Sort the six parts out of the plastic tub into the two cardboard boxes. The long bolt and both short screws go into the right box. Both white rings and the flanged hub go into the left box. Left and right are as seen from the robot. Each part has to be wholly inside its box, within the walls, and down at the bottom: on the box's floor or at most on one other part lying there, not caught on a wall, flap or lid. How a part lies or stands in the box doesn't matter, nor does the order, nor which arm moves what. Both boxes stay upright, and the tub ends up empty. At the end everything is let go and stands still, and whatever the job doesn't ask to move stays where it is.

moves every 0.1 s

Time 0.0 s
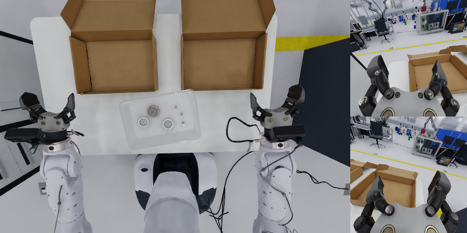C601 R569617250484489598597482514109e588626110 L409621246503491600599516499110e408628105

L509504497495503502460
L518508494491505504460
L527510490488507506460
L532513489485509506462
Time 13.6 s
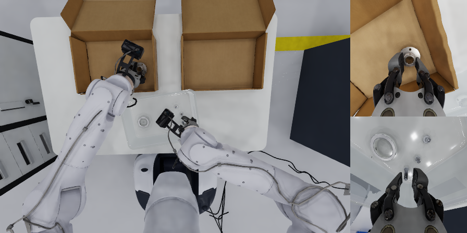C601 R511675208489599508559500581023e586592173 L465674265517590539591500458027e422597172

R499505499 L500503500
R499502499e497495504
R498501499e497495504
hold
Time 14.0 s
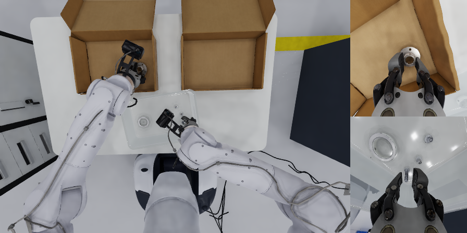C601 R511676208490599508559500581023e586591174 L465675265517591539591500459027e422597172

hold
hold
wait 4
R500500500500500499477 L500500500500500499533
R500500500500500499477 L500500500500500499533
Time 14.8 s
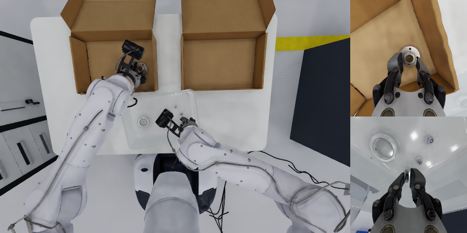C601 R511676208490599508559499581010e585591174 L465675265518590539591500458041e422597172

R500500500500500500489 L499500499500500500527
R501500500500500500494 L498501499500500500509
R501500500500500500494 L498501499
R501500500500500500494 L499501499
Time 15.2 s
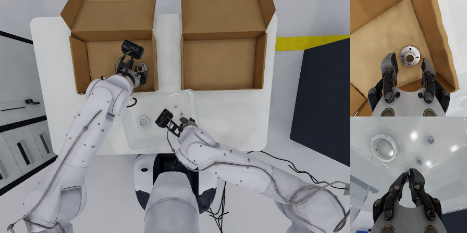C601 R511676208490599508559499581008e585591174 L465674265518590539591500458059e421597172

hold
hold
R501483501500503501494 L500485499500501501500
R501466502500506501494 L500468498499502501500
R503451512502508502494 L500455493499509502500
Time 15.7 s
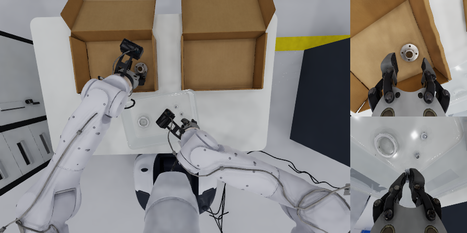C601 R512667208490599508564500577008e587588175 L465667264518591537589501455059e418595172

R507445518503509502494 L501453484498515504500
R505465514502506501494e507479504 L501472489498510503500
R500487506e502488503 L502491498500503500500
hold
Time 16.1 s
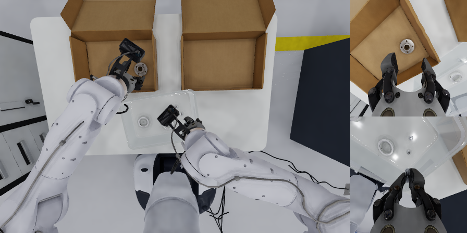C601 R513656212490599511569499573008e590582176 L465657261520592534584502445059e413591172

L499502499
hold
R504491507500502501494 L499496491499503501500
R508481515501504501494 L499491483498507502500
R513478524502506501494 L501489476498510503500
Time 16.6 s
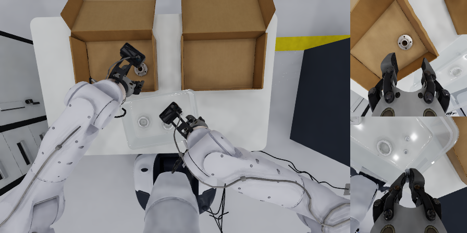C601 R515652216489599511571499570008e591580176 L465656256520593530580502440059e410591171

R514480527502506501494e504479503 L502488473498511504500
R517485529501506501494e503479504 L502491470498511504500
R519488531502506500494 L502493469498511503500
R519493531501507500494 L502496468497512503500
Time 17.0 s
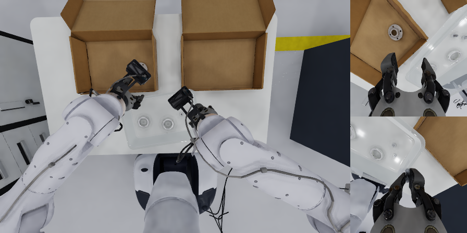C601 R521646227489598514577499564008e592574177 L465652243519595524569504428059e403590168

R518496531501507500494 L501499467497512503500
R517498531501506501494 L501501467497511503500
R515499530501506501494e495492504 L501502467497511504500e487491496
R516502530501507501494e494492505 L502503467497512504500e488489497
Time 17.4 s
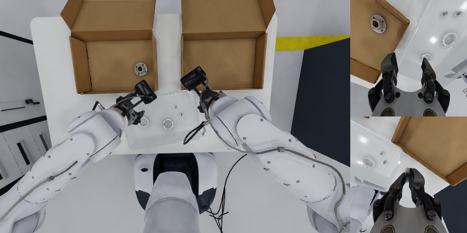C601 R528646240489598516582500557008e590572178 L466653230518597516556503418059e398588165

R518503531501506500494 L500502469498512504500
R518507529501506500494 L500505469498511504500
R516510528501506501494 L501508469498511503500
R514516525501505501494 L501513470497511503500
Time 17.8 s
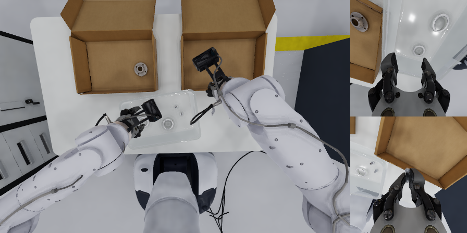C601 R535649252490598519587499550008e586573180 L467655217516598511542503409059e394587164

R511517521501505501494 L499515475497510503500e496492500
R507513513500504500494 L499511483498507503500e497489503
R504513507500503500494 L497511491499506503500
R501514505500503501494 L500513494499506502500
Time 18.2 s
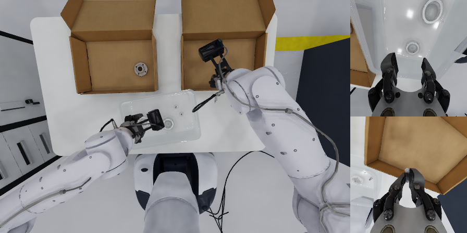C601 R538655257491598520589499545008e582575181 L467660211514599506532502405059e394585164

R501515503 L500514495499505502500
R501512502500502500494 L500511495499504501500
R501509502 L500509496499503501500e502494504
R501508502 L500508497499502501500e503492505
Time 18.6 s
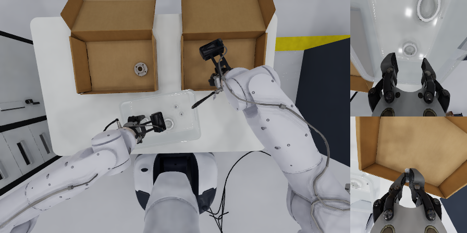C601 R538659258491598520591499542008e581578181 L467665209513599504526500404059e395585165

R501508502500501500494 L498507499500502502500
R501508501 L499507499500503501500
R501508501500501501494 L500507498499503501500
R500506501 L500505498
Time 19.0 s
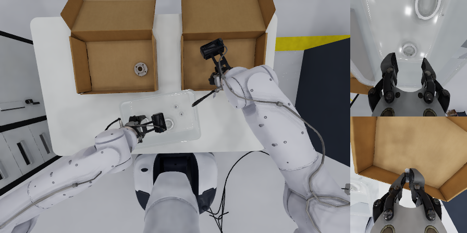C601 R539662259491597521591500541008e579579181 L467667208512599503523500403059e396584166

R500503500 L499502499
Le500496502
hold
hold
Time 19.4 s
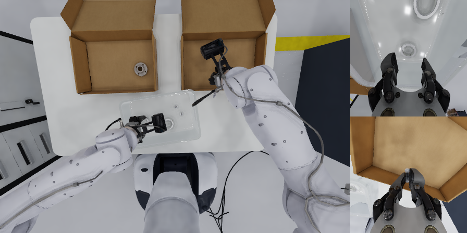C601 R539662259491597521591500541008e579579181 L467667208511599502523499403059e396584166

hold
hold
R499509500 L500509501
R499517500 L499516501
R500519498 L498519499
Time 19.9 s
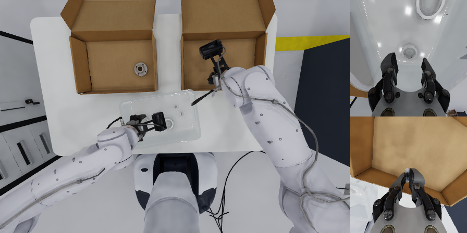C601 R538666259490597521591501541008e578581181 L466671208511599503523500403059e396585166

R501515498 L498516499
R501512499 L499512499
R501510499 L499510499
R501509499 L500509499
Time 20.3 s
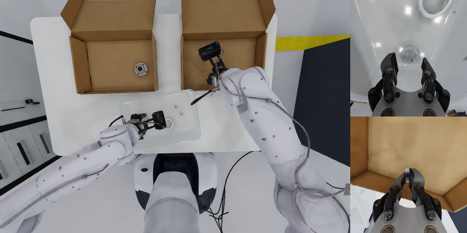C601 R538671259490597521591501541008e576583181 L466675209511599503523500403059e397587166

R501509499 L500509499
R500509499 L499508499
R501508499 L499508499
R501505499 L499506499
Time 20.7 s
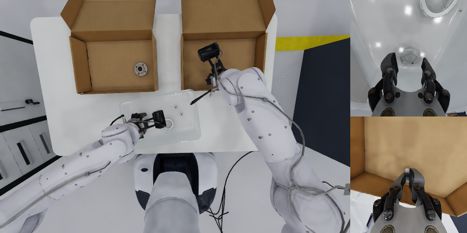C601 R538673259490597521591501541008e575584181 L466678209511599503523500403059e398588166

R501502500 L500503499
hold
hold
hold
hold
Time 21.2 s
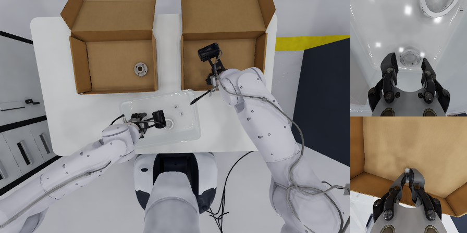C601 R538674259490597521591500541008e574585181 L466679209511599503523500403059e398588166

R501501500500500499516 L500501499500501500460
R500501500500500499516 L500500500500500500460
R500500500500501500512 L500500500500500500460
L500500499500500500460
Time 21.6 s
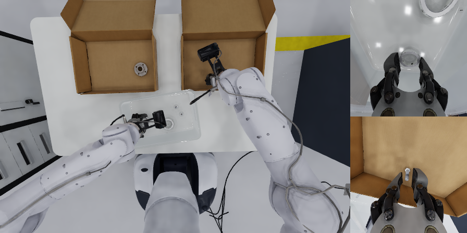C601 R538674259491597521591500541022e574585181 L466679209511599503523500403047e398588166

L500500499500500500460
L500500500500500500460
hold
R500490499500497500500 L500485500
R499480498500495500500 L500469500
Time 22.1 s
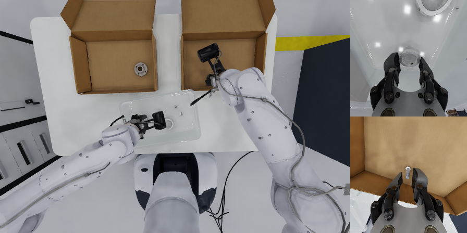C601 R538672258490598520590500543022e576583181 L466675208511599501523499403047e397587166

R495470497501493500500 L500454506502493498490
R492467494501491500500 L499449509503486497490
R492475495501493500500 L498463511503488498490
R495486497501496500500 L499478511503493498490
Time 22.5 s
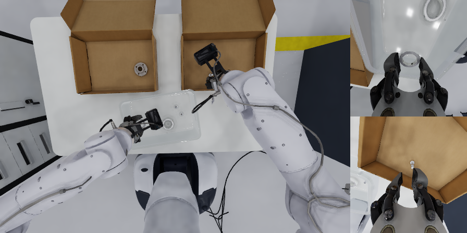C601 R535661256488597520586500551022e581578181 L465660211513599506537501407047e393581165

R496493497 L498488508501495499490
R497495498500498500500 L498489507501496499490
R498495498 L499491506501497499490
R498495498 L498492505501497500490e499488503
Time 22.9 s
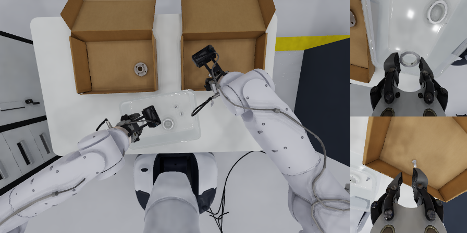C601 R534659255488597520585500553022e582577181 L465656213514599508542501409047e392580165

R498496498 L498492505501497500490e499487504
R497496498500498500500 L497492506501497500490
R498496499 L498494505
R499497500 L499496503
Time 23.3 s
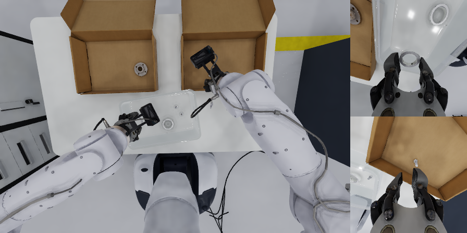C601 R533658254488597519584500554022e582577181 L464654215514599509544502410047e392577165

L499497502
L500498501
L500498501
hold
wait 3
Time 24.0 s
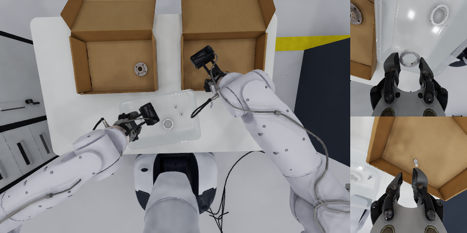C601 R533658254488597519584500554022e583577181 L464654215514599509545502410047e392576166

R495495495500498500500 L497495508501495499490
R489491490500496500500 L494490516501492499490
R483490486501494500500 L491488526502489498490
R480491483501493500500 L491489531502488498490
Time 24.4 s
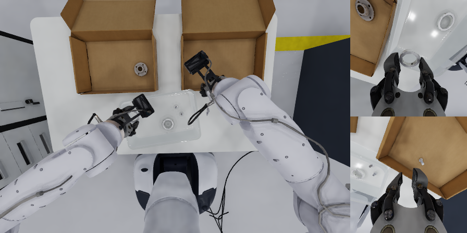C601 R529655251487597519581500559022e584576180 L462651221514598512553502415047e392576166

R478494481500492500500 L491492532502488498490
R479496481500492500500 L491495533502487498490
R479499480500493500500 L490498533502487498490
R479500480500493500500 L490500533502488498490
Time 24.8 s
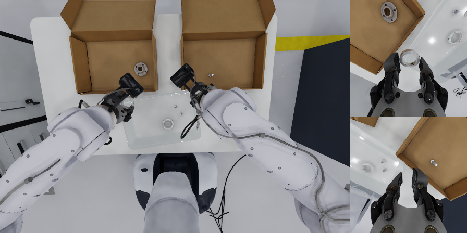C601 R519653242484597518573500568022e585575180 L458648236514597518569503428047e395576168

R478502480500492500500 L490502532502488498490
R478504479500492500500 L490505531502487497490
R476506479500492500500 L490509530501487497490
R477508479500493500500 L489511530501487498490
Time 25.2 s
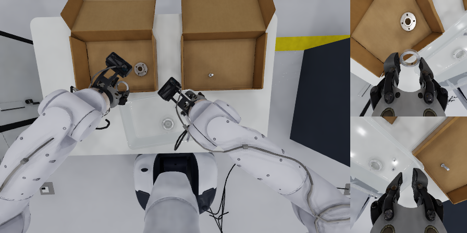C601 R511654234482597516566500575022e583575180 L453650249514596523581502441047e400577171

R478511480500493500500 L491516527502488498490
R481513482500493500500 L492519522502489498490
R487511488500495500500 L494516513500492499490
R491512492500495500500 L497514507500494499490
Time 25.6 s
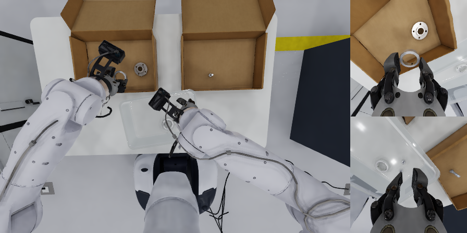C601 R505658229480597515559500580022e581577181 L451656257513595527588501453047e405580173

R493514494500496500500 L499514505501494499490
R495515494499497499500 L499516503500494500490
R496513495499497499500 L499513502500496500490
R497510497 L499511502500497499490
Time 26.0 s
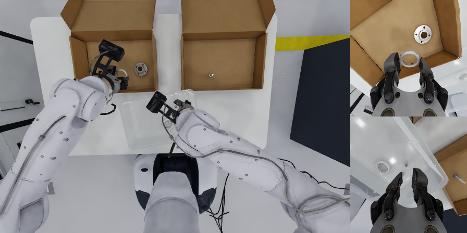C601 R503662227480597514556500583022e579579181 L450660258512595528591501459047e407582173

R498509497500498500500 L498510502500497499490
R497509497 L500509501500497500490
R497509497500498500500 L500508501501497500490
R497509497500497500500 L500508502501497499490
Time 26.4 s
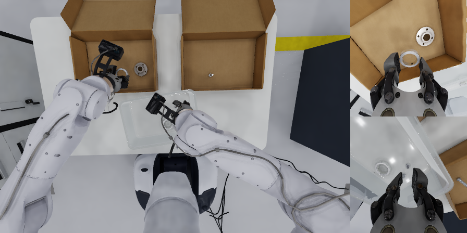C601 R502665226479597514553500585022e579580181 L450664260512595530593500463047e408584173

R499506498 L499507500
R499503499 L500504500
R499502500
hold
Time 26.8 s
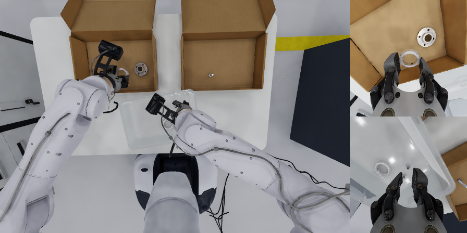C601 R502666226479597513552500585022e578581181 L450665260512595530593500464047e408585173

hold
hold
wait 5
R501509499 L500509500
R501516499 L500516500
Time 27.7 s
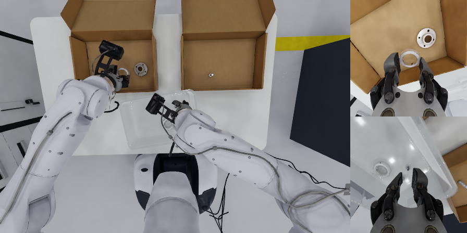C601 R502668226479597514552499585022e578582181 L450667260512595530593500464047e409586173

R502519498 L499519498
R501515499 L498515498
R501511499 L498512499
R501509500 L499510500
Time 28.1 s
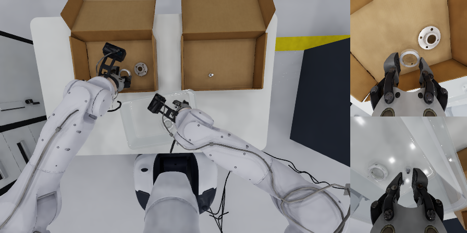C601 R502674226479597513552500585022e577584180 L450672260512595530593499464047e411588173

R501508500 L499509499
R501507499 L499508499
R501507499 L499508499
R501508500 L499508500
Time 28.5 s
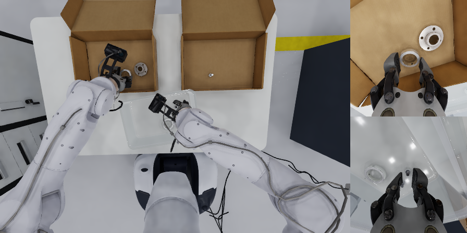C601 R502677225479597513552500585022e576586180 L450675260512595530593499464047e412589173

R500505500 L499506500
L499502499
hold
hold
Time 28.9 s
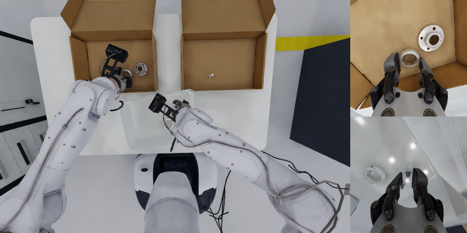C601 R502678225479597513552500585022e576586180 L450676259512595530593499464047e413590173

L498501500
L498501500
hold
hold
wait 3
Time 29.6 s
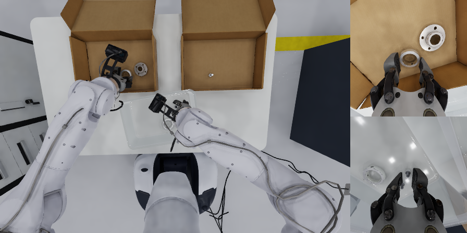C601 R502678225479597513552500585022e576586180 L450676259512595530593500464047e413590173

R500500500500500500478 L499500500500500501514
R500500500500500500478 L500500500500500501514
R500500500500500500490 L501499500500500500512
R500500500500500500495
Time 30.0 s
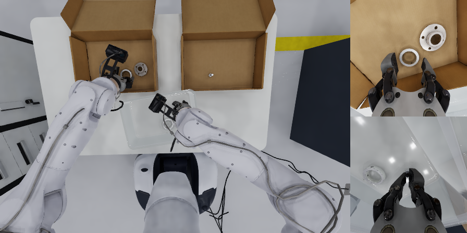C601 R502678225479597513552500585006e576586180 L450677259511595530593500464059e413590173

R500500500500500500495
R500500500500500500495
hold
R502483501500504500495 L500482501
R503466502501508501495 L500465501
R508451510502511502495 L503454501501505499500
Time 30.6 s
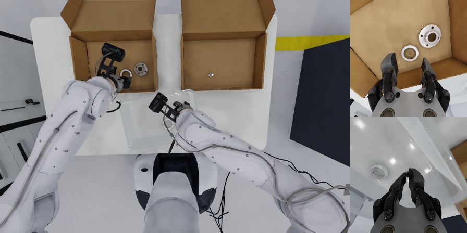C601 R504669226480597515559500581006e579583180 L449668259511595529593500463059e410586173

R515448514502512502495 L506455497501511499500
R510467511502507501495 L504473499501507500500
R503488504 L502490501
Re501504498
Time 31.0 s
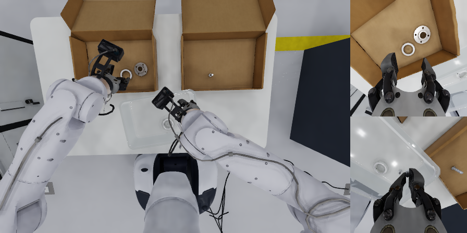C601 R507659229481596518566499575006e583578180 L451659258514595529590500457059e405582172

Re501505498
hold
hold
hold
R506493504500502501495 L505495494499506500500
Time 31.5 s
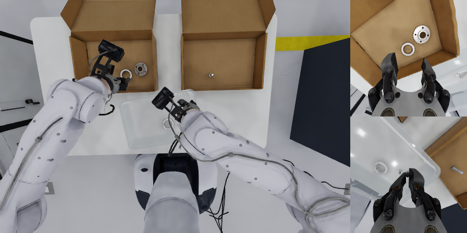C601 R507658229481596518566499575006e584579179 L451659258514595528589500455059e405582172

R511486509501504501495 L511489488499512500500
R516483514501506501495 L517485482501517499500
R517483515501507501495 L520487478501519499500
R520486517501507501495 L521491475500520500500
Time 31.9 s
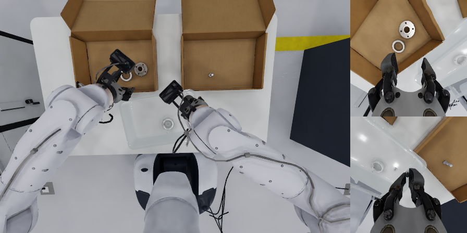C601 R513653234481596521572499570006e587577178 L458654250521595524576499435059e401580171

R522489518501507501495 L522493474500520500500
R523492519501507500495 L522495474500519500500
R523494518501507500495 L522496474500519500500
R523496518501507501495 L522497473501520500500
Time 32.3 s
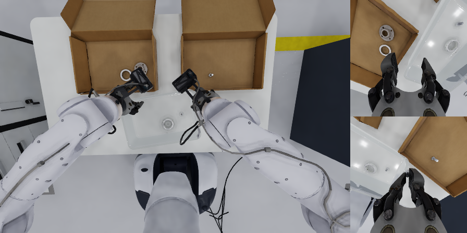C601 R522650241483596523578499562006e590576177 L467652239527595517555500416059e399579170

R523497519501507501495 L522498473501520500500e498504498
R523499519501507501495 L522499473500520499500e500506499
R523500519501507501495 L524500473499519499500
R523501518501507500495 L523501473500519499500
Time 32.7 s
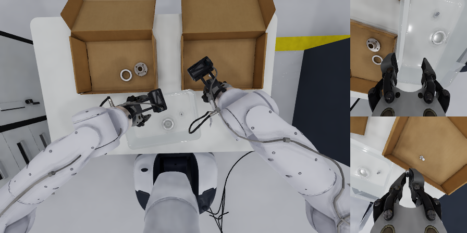C601 R531650249484595526584499555006e592575176 L476652228531595509529500404059e399580170

R523502518501507500495 L524502472500520499500
R522503518501506501495 L522505473500520500500
R523504518501507501495 L523506473500520500500
R523507517501507501495 L523509472500520500500
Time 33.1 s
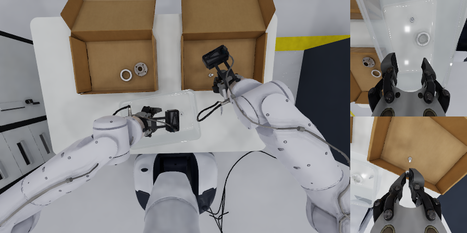C601 R539651256486595529588499547006e592576176 L484654217533595500500500400059e402581171

R522508517500507501495 L522511473500520499500
R520512515500507500495 L520515475499519499500
R515512513501506500495e495510500 L516517479499517500500
R510510508500504501495e496510500 L510513486499511500500
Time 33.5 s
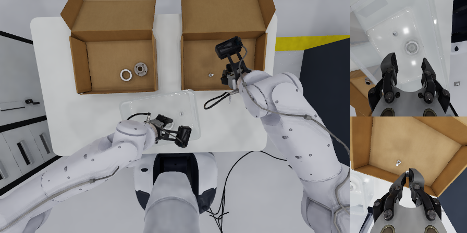C601 R547655262488594531592499539006e591578176 L492659208532594492475500403059e407583173

R506512505500503501495 L505512492500508500500
R504513504501503501495 L503512497500507500500
R502513503500503500495 L503511496499506500500
R503511503500503500495 L502509497499505500500
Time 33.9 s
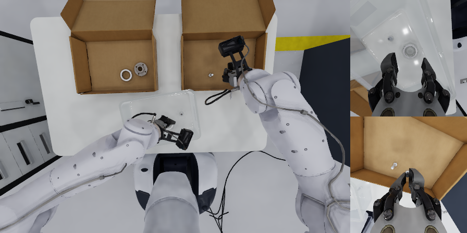C601 R549660263489594532594499535006e589581176 L493663206531594488465500406059e409585173

R501509503500503500495 L502507497500504500500e505494504
R503508502 L502506498500503500500e505491505
R501507502501502501495 L500505500500503501500
R501507502 L500505500500503500500
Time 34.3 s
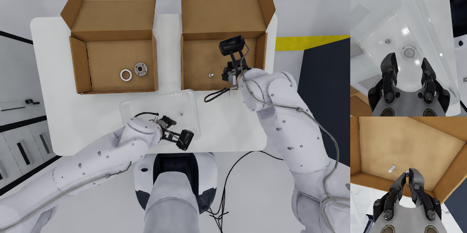C601 R550662264489594533595500533006e588582176 L493666205531594487461500408059e411584174

R502508501500502500495 L501505499500504500500
R502505501 L501504498e504491504
L501502499e503490504
L498500502
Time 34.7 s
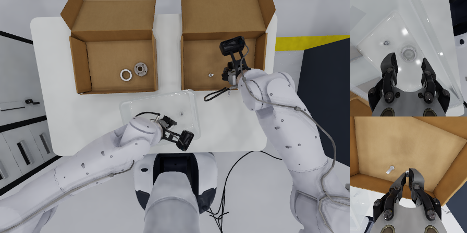C601 R550664264490594533595500531006e588583176 L494667205530594486458500409059e412582175

hold
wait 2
R500509500 L500509501
R500516500 L500516501
R500519499 L499519499
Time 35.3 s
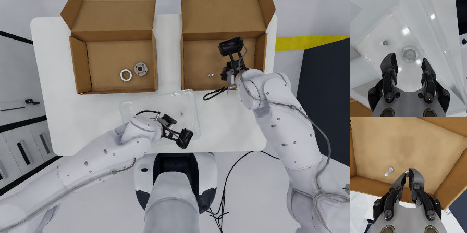C601 R550668265490594533595500531006e586585176 L493671206530594486458500409059e413583175

R500515499 L499515499e506498502
R500512499 L499512499e506494504
R500510499 L497509502
R500509500 L498508502
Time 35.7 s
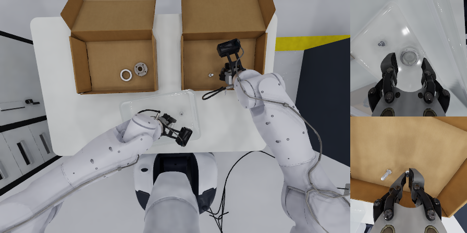C601 R550673265490594533595500531006e584587177 L493675206530594486458500409059e415583176

R500508500 L500508500
R499508499 L500509499e505496503
R499508499 L500508499e506494504
R500505499 L498504501
